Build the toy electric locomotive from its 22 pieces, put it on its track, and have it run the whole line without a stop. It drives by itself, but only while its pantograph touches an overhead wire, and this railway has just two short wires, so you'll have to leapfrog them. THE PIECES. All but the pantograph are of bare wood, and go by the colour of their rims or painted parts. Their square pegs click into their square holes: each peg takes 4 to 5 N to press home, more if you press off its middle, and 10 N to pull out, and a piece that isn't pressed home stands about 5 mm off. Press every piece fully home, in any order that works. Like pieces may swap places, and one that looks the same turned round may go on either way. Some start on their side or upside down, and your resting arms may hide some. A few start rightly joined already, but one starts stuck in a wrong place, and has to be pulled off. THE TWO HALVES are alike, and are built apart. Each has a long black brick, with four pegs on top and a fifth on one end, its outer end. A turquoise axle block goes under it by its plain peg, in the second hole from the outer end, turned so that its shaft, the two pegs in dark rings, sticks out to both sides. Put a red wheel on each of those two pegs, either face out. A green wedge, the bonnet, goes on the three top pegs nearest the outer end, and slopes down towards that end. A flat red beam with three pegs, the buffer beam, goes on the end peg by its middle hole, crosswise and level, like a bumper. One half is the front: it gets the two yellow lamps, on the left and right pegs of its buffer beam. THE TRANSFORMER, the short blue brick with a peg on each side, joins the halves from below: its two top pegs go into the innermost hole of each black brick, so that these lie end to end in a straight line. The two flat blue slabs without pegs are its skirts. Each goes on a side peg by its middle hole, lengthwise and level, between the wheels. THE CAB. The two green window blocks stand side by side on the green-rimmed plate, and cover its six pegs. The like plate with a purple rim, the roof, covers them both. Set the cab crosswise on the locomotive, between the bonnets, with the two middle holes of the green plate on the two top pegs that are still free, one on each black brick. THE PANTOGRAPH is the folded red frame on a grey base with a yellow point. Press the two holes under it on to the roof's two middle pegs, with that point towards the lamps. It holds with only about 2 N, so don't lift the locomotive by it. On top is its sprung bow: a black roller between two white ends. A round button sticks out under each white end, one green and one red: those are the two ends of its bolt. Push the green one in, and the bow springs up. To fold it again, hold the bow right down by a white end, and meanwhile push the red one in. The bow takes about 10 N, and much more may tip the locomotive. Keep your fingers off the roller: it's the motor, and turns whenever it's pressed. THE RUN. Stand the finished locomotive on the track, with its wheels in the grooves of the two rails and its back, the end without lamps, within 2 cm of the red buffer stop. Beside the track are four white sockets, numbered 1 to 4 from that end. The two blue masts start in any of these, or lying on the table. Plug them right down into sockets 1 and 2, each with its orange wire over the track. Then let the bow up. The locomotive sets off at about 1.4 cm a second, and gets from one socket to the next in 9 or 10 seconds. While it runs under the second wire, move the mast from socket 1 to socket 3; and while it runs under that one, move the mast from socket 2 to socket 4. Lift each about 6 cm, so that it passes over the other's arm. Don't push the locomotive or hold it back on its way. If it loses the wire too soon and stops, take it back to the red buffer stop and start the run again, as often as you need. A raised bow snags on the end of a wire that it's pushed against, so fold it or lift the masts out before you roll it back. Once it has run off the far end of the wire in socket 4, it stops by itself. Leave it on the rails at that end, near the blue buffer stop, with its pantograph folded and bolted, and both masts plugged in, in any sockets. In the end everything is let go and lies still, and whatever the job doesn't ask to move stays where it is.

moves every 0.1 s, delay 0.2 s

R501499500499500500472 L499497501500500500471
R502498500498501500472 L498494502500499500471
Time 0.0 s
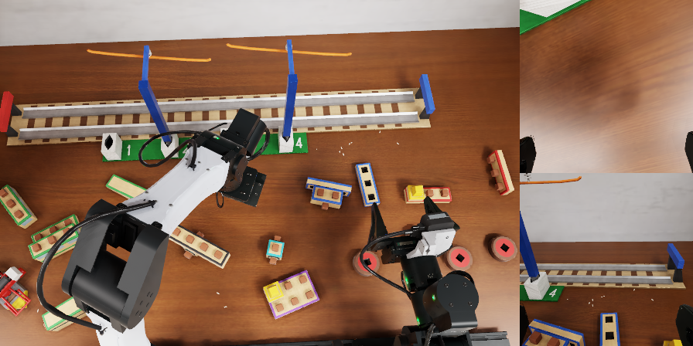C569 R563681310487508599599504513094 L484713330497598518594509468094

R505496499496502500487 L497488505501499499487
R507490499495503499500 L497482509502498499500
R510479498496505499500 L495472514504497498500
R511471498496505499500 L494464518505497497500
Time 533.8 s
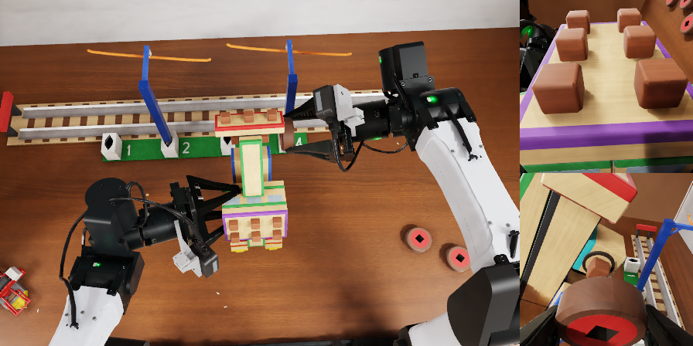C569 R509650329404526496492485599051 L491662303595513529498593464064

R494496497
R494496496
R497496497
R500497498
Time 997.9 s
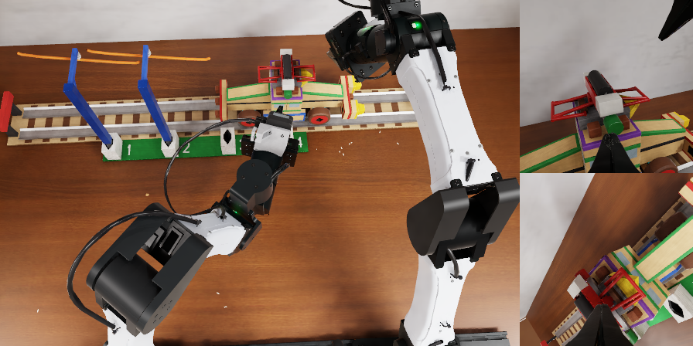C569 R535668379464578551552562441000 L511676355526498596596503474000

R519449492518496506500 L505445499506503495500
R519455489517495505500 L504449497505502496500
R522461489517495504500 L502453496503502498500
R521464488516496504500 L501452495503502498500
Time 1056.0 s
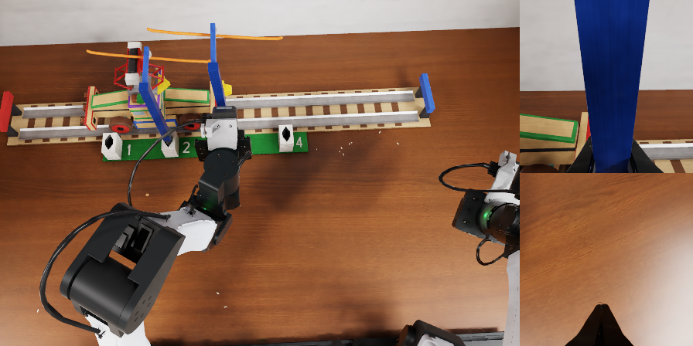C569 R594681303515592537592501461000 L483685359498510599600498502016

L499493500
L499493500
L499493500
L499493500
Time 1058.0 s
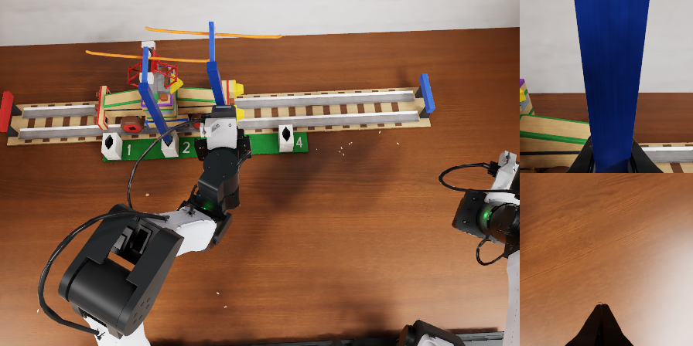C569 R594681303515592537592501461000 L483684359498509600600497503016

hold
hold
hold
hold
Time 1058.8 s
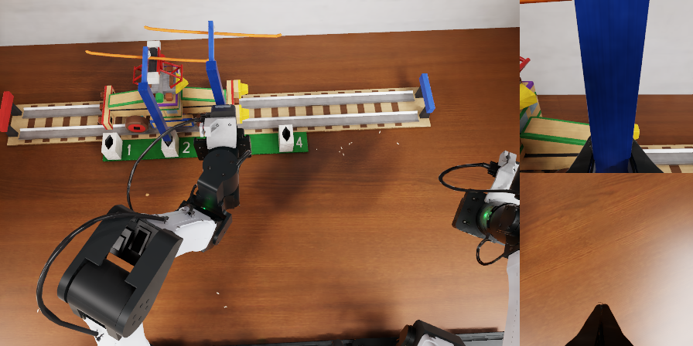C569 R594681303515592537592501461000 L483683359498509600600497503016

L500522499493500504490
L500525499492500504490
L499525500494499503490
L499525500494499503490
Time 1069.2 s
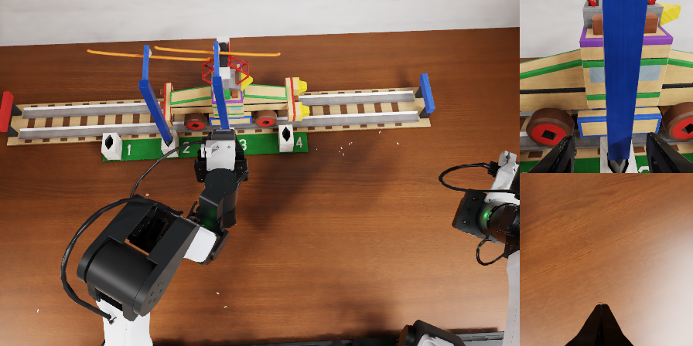C569 R594681303515592537592500461000 L480700352499519598600500501046

L459533487489502504500
L461531484490504504500
L465530484491504504500
L465532485490504504500
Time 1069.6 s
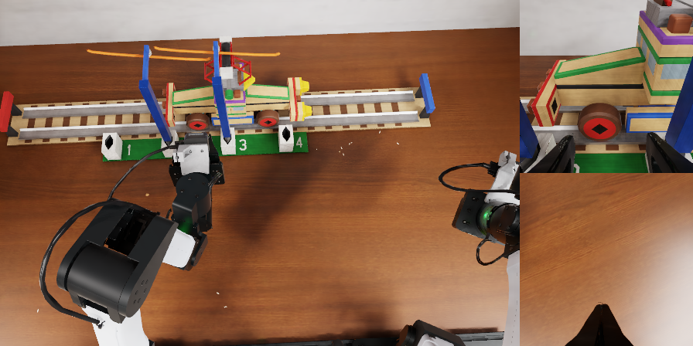C569 R594681303515592537592500461000 L467700351495518598600499505046

L465533487490505503500
L471533487489505503500
L486535498489506502500
L498538508489506502500
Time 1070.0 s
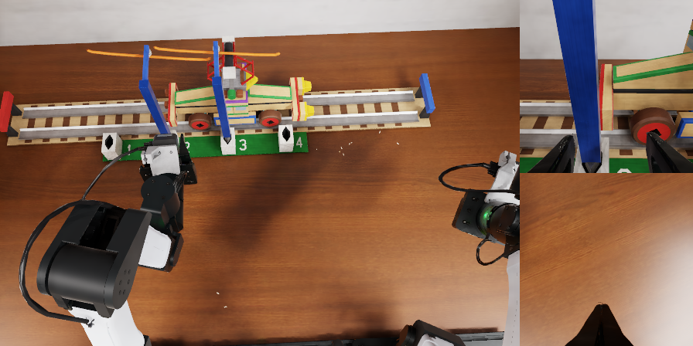C569 R594681303515592537592500461000 L453699351493516598600499507046

L502538507489505502500
L501541506488504502500
L499543504487503502500
L498542501487502502460
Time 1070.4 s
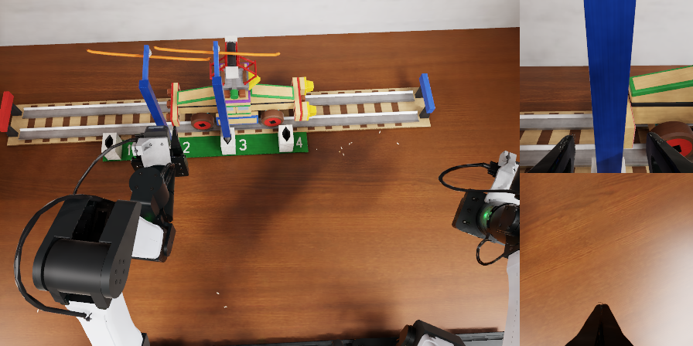C569 R594681303515592537592500461000 L451699356496515599600499504046

L498541496488502502460
L499540492488502502477
L501541492488502501484
L501540492488502501484
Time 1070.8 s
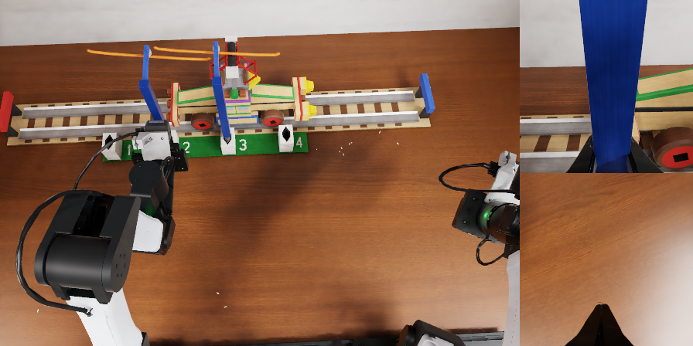C569 R594681303515592537592500461000 L450699358496515599600500504016

L501541492488502501484
L500524497493502501490
L500507503499501500490
L500508502
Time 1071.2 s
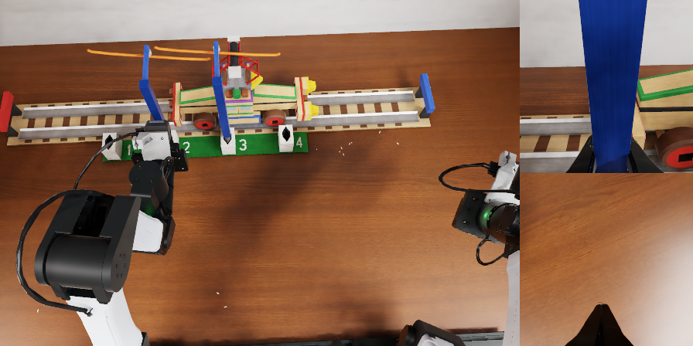C569 R594681303515592537592500461000 L450699358496515599600500504016

L500509502
L500509502
L500509502
L500509502
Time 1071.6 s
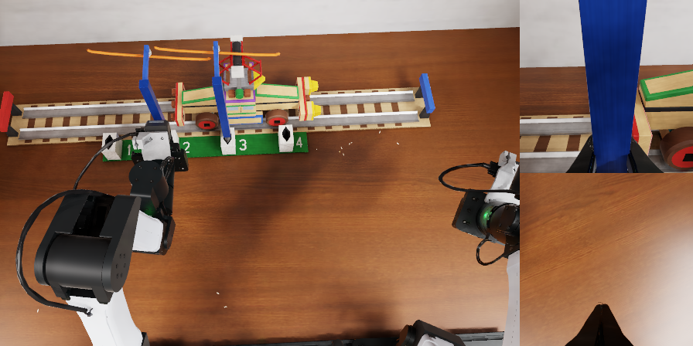C569 R594681303515592537592500461000 L450699358496515599600500504016

L500509502
L500509502
L500509502
L500509502
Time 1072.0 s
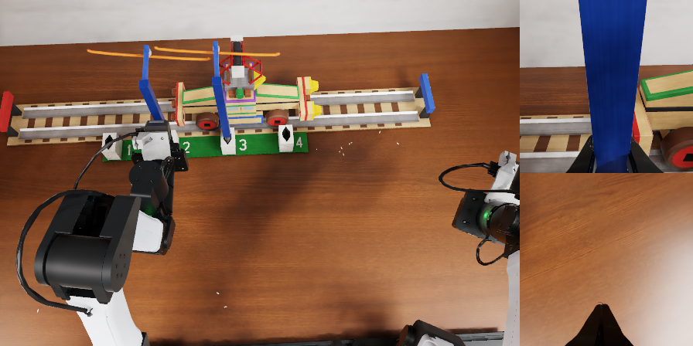C569 R594681303515592537592500461000 L450699358496515599600500504016

L500509502
L500509502
L500509502
L500509502
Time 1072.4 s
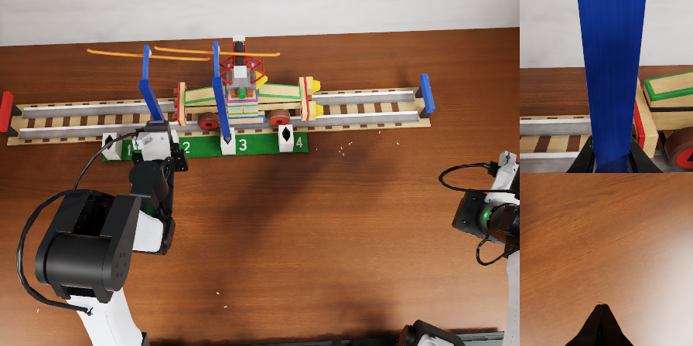C569 R594681303515592537592500461000 L450699359496515599600500504016

L500509502
L500509502
L500509502
L500509502
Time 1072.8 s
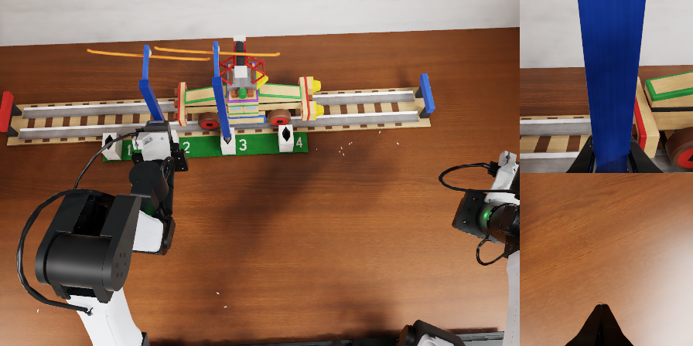C569 R594681303515592537592500461000 L450699359496515599600500504016

L500509502
L500509502
L500483503505501500490
L501458505513501499490
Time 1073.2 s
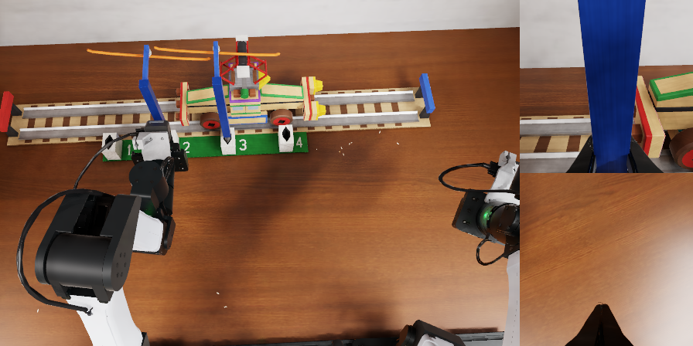C569 R594681303515592537592500461000 L450699359496515599600500504016

L500446503513501499490
L500435501513500499490
L500429499513500499490
L499436497511500499490
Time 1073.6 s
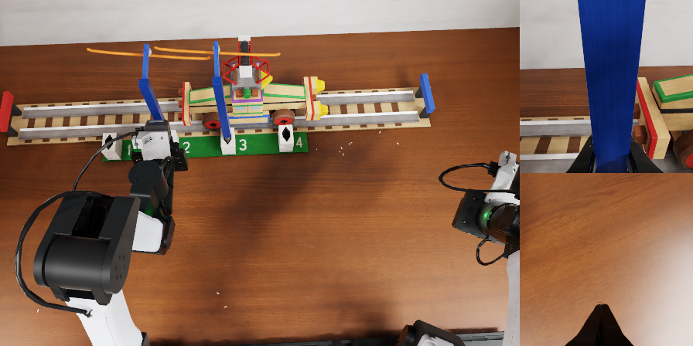C569 R594681303515592537592500461000 L450697358497514599600500503016

L500453497506500499490
L500472498501500500490
L511489493497500500490
L521496488497500500490
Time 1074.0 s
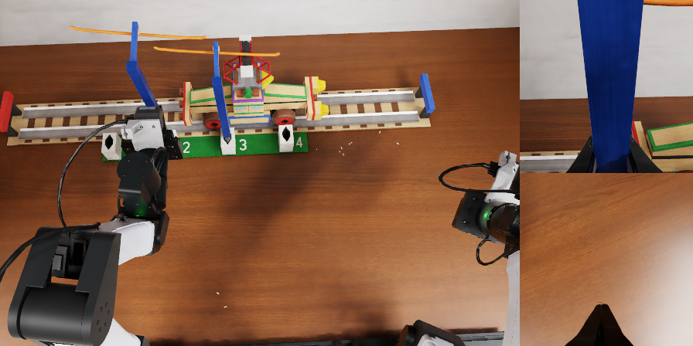C569 R594681303515592537592500461000 L450681358497508600600500503016

L533492485499500499490
L539490483
L535494482499498498490
L531496485499496498490
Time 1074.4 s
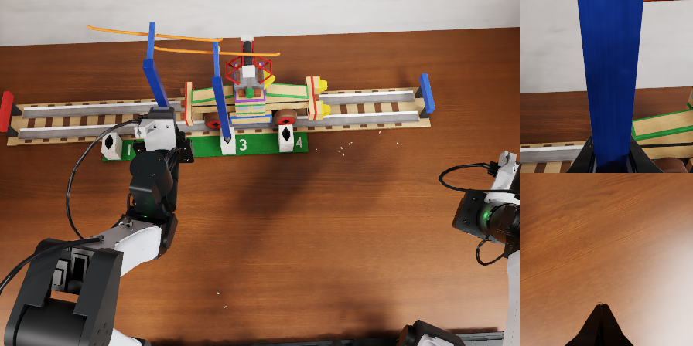C569 R594681303515592537592500461000 L459681356500513599600501500016

L530496488500494498490
L529493491502494498490
L532491495502495498490
L533493499502494498490
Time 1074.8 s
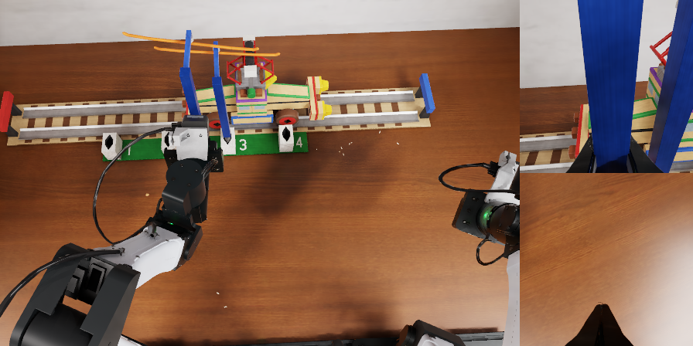C569 R594681303515592537592500461000 L473681351501514599600501498016

L532498500500494499490
L533503502499495499490
L533503505499495499490
L532502507500495499490
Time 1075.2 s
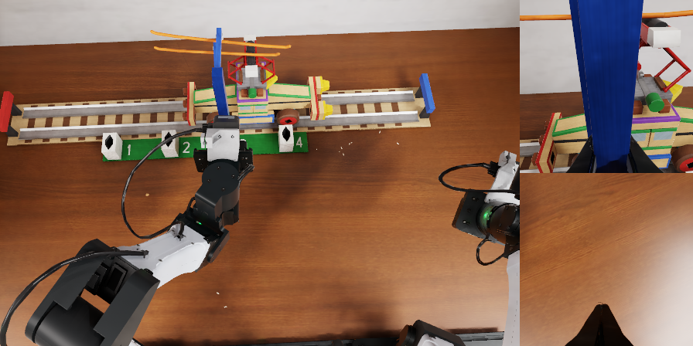C569 R594681303515592537592500461000 L486678350501512599600500499016

L534504508500496499490
L535507510500496499490
L533509510499496500490
L528512510499496500490
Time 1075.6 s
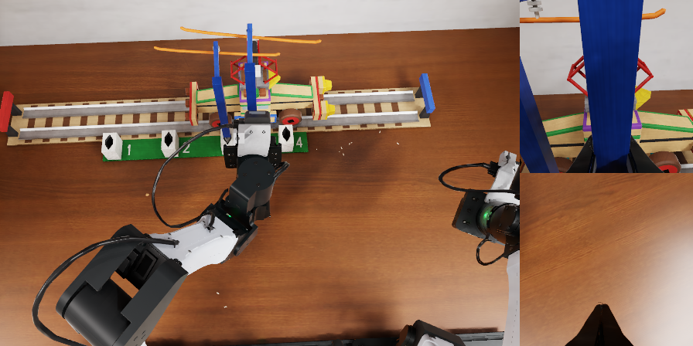C569 R594681303515592537592500461000 L499678353500511599600499500016

L521512511499496500490
L516512511500496499490
L512512509499497500490
L509510505
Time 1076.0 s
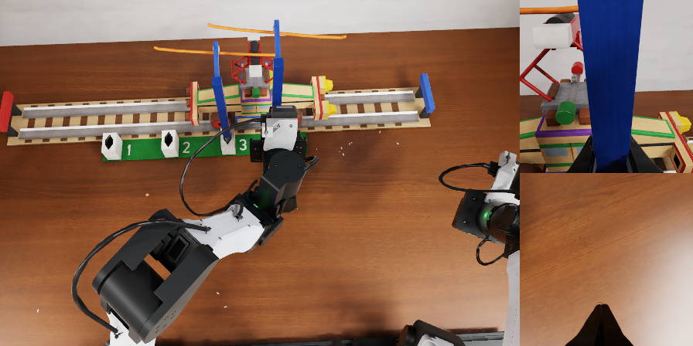C569 R594681303515592537592500461000 L509680357499511599600499501016

L509507504
L509507504
L509508504
L508510503
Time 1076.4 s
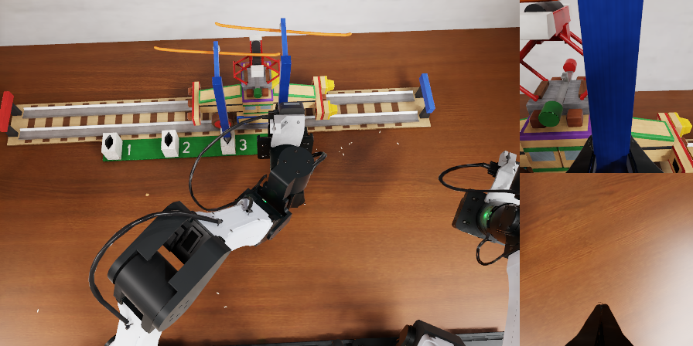C569 R594681303515592537592500461000 L512682359498511599600499502016

L508511503
L506509502
L504505500500499499490
L503502499
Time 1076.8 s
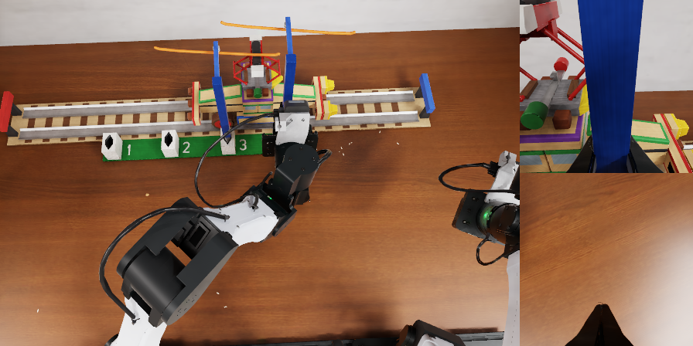C569 R594681303515592537592500461000 L514684361498511599600499502016

L502502499
L502502499
L502502499
L502502499
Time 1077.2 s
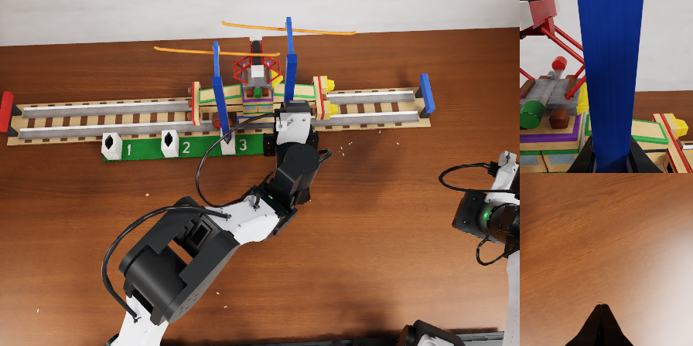C569 R594681303515592537592500461000 L514684361498510599600499502016

L502503498
L502502499
L502502499
L502502499
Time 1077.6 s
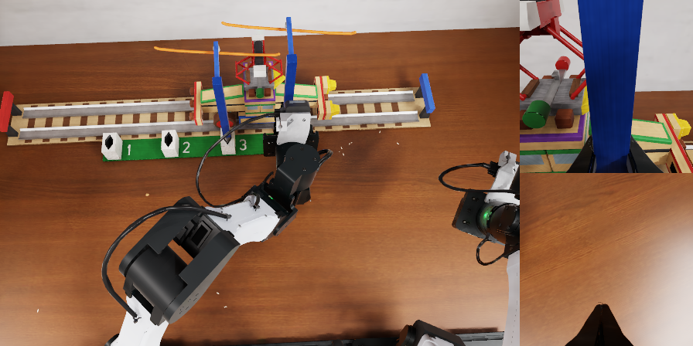C569 R594681303515592537592500461000 L514684361498510599600499502016

L502502499
L502502499
L501503499
L500503500
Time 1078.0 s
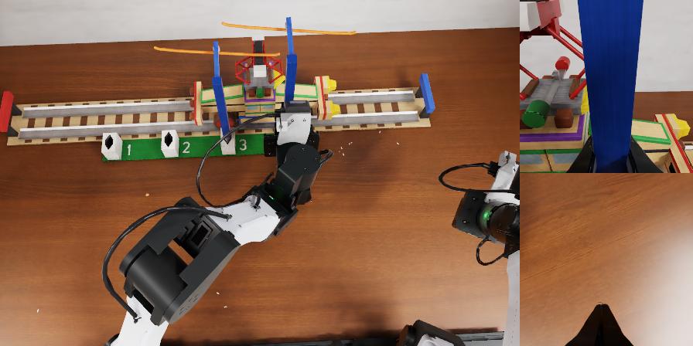C569 R594681303515592537592500461000 L515684361498510599600498502016

L499503500
hold
hold
hold
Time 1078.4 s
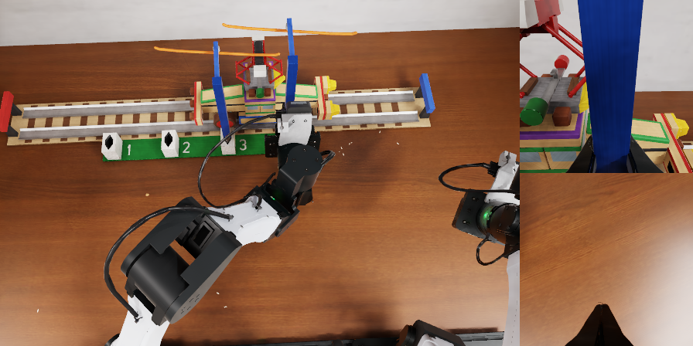C569 R594681303515592537592500461000 L515684361498510599600498503016

hold
hold
hold
hold
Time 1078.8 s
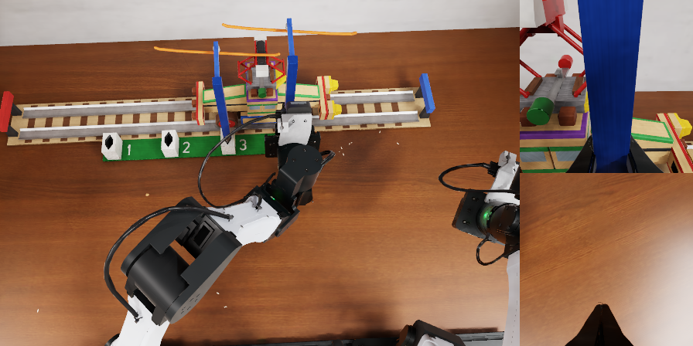C569 R594681303515592537592500461000 L515684361498510599600498503016

L500505499498499502490
L500509498497499503490
L501511499497499503490
L501509499
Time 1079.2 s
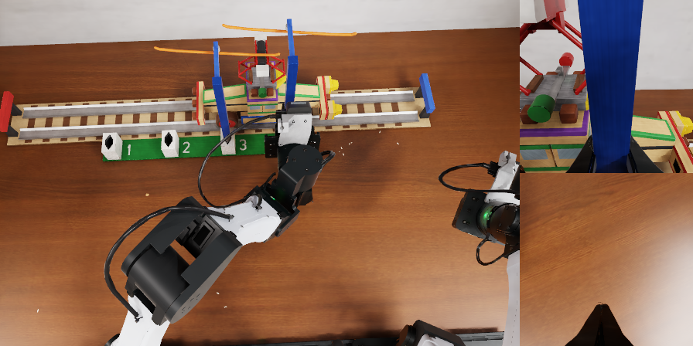C569 R594681303515592537592500461000 L515685361497512599600499503016

L501507500
L500506500499500501490
L501509500
L500512500498500502490
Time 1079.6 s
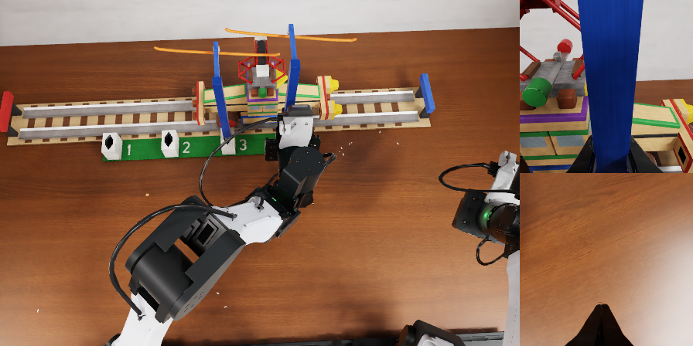C569 R594681303515592537592500461000 L515688361496514599600502504016

L497525498494501505490
L494538496490501508490
L491551492488502510490
L489564488487502511490
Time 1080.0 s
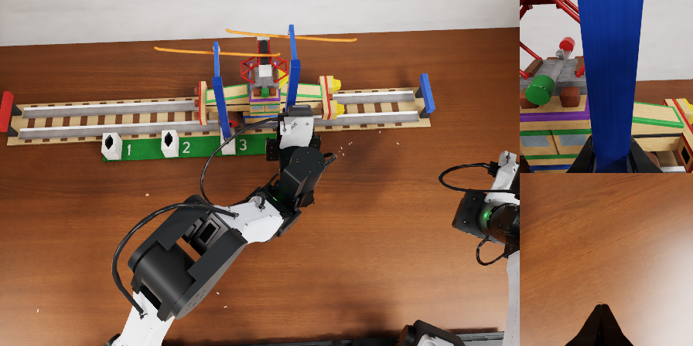C569 R594681303515592537592500461000 L515689361496514599600501503016

L489568486487503511490
L488578485484503514490
L487572484485503514490
L486569484485502514490
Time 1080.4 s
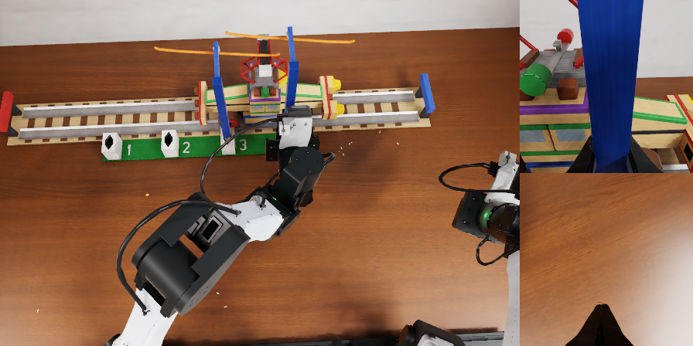C569 R594681303515592537592500461000 L515693362497515599600501503016

L486562484486502515490
L487564485487501511490
L488566487489501508490
L489561488490501511490
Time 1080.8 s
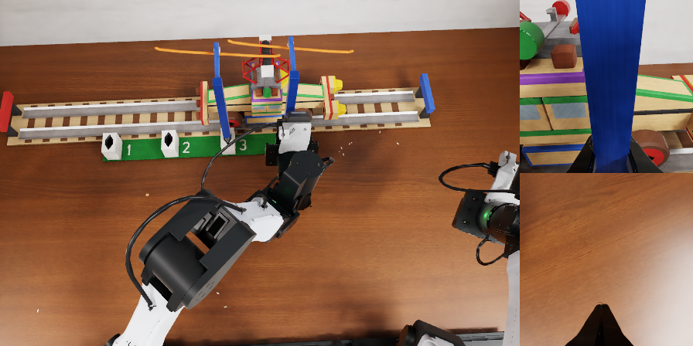C569 R594681303515592537592500461000 L515698361497517598600501502016

L490555489490503514490
L495540493492503509490
L499526497494503504490
L499527497494503504490
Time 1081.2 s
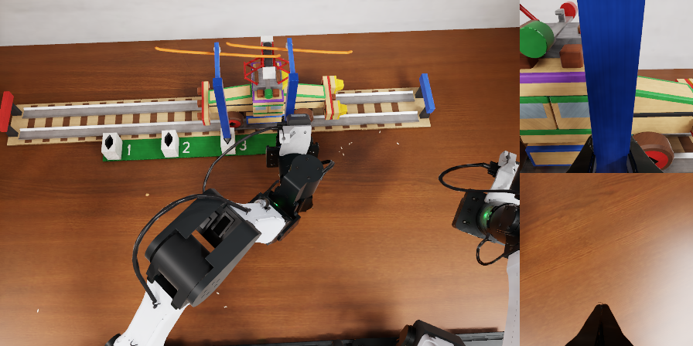C569 R594681303515592537592500461000 L515698361495514599600500505016

L498527497493503504490
L499527497493503504490
L499527497494503504490
L498527497494503504490
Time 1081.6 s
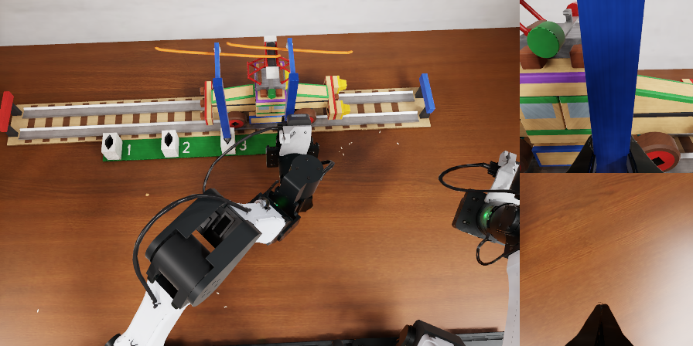C569 R594681303515592537592500461000 L515698361495514599600501505016

L498527497493503504490
L498528497493503504490
L499527497494503504490
L499527497494503504490
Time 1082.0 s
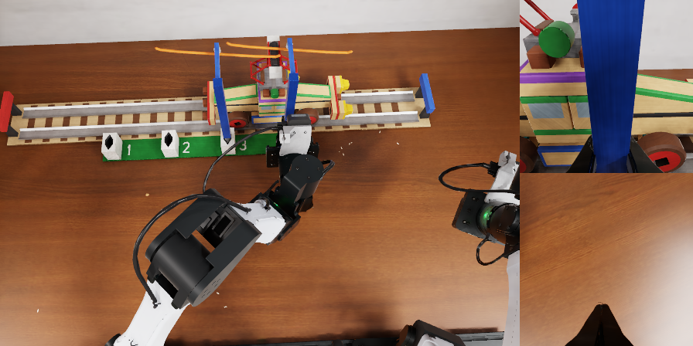C569 R594681303515592537592500461000 L515698361495514599600501505016

L499527497493503504490
L499527497494503504490
L499527497494503504490
L498527497494503504490
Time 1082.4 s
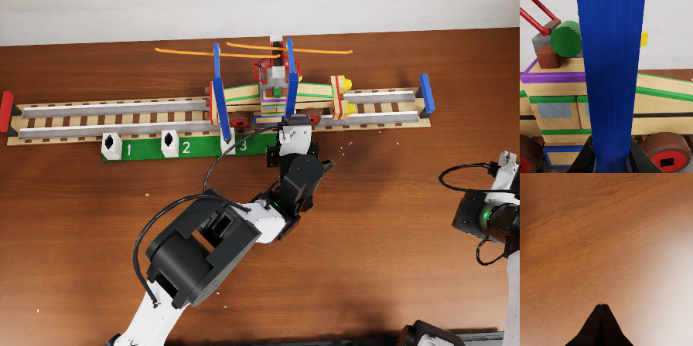C569 R594681303515592537592500461000 L515698361495514599600500505016

L500500500500500500490
hold
hold
hold
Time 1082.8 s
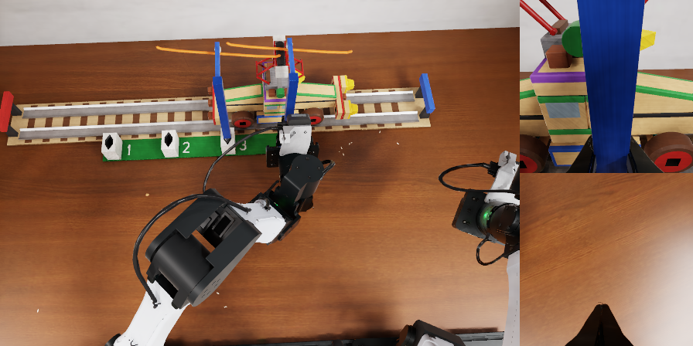C569 R594681303515592537592500461000 L515698361495514599600500505016

hold
L501502500
L501502500
hold
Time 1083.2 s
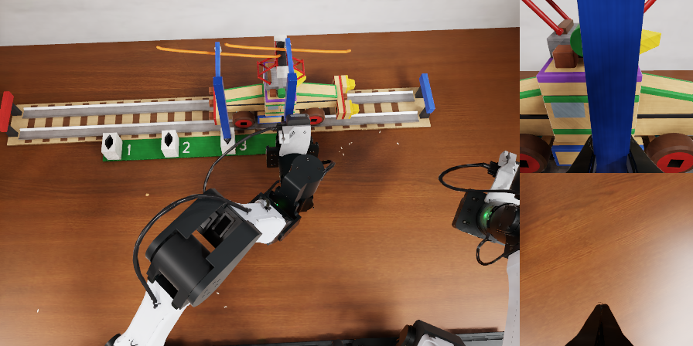C569 R594681303515592537592500461000 L515698361494513599600499506016

hold
L499508499500503499490
L497514498500504498490
L496521496499504498490
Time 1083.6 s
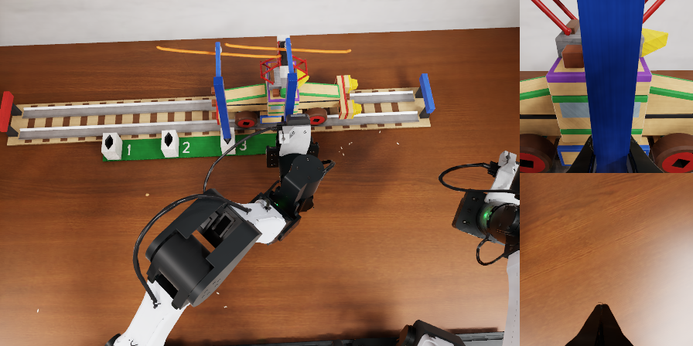C569 R594681303515592537592500461000 L515698361494513599600500506016

L495528495498504499490
L497532495494504503490
L499536496491503507490
L501536498487503510490
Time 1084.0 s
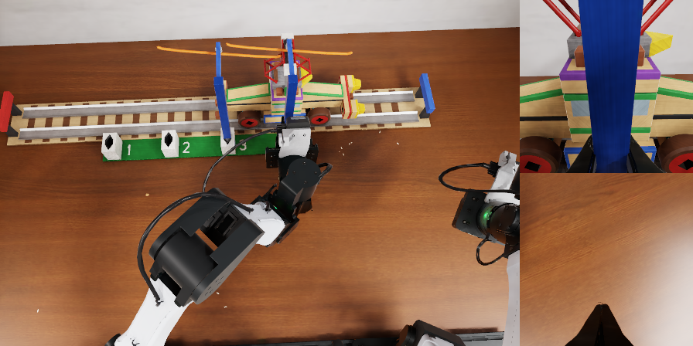C569 R594681303515592537592500461000 L515697361496510599600500505016

L503536500484503514490
L502531499488504509490
L499527496493505503490
L499523495495506502490
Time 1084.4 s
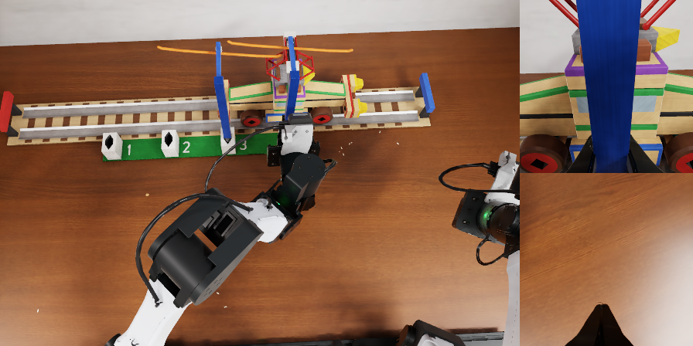C569 R594681303515592537592500461000 L515698362493513599600502507016

L498518495496505501490
L498519495496504502490
L497520494495503503490
L498521494495503503490
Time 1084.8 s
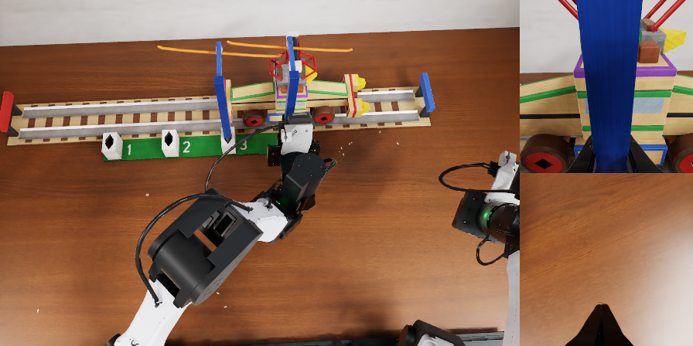C569 R594681303515592537592500461000 L515697362493513599600501507016

L498521495495503503490
L498521495495503504490
L498521495495503504490
L498521495495503504490
